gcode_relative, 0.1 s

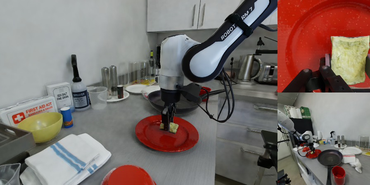R 576 90 46, -1 -1 -100, -2 100 -1, 46. Camera 432 584 363, 47 -82 -32, -87 -49 -1

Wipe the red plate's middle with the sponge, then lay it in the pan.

G91 G1 X0.1 Y0.2 Z-2.6 A0.0 B0.0 C0.0 S6.5
